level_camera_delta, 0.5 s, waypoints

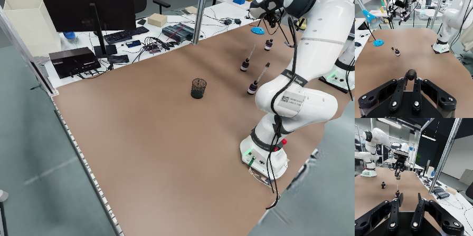R 857 375 1420, -90 26 -34, -40 -22 89, 48. L 644 419 1189, 64 71 28, 47 -7 -88, 21. Camera 755, 6 76 65, 100 -8 0

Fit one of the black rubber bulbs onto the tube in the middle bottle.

R528518598532491466504 L459518470480489541479
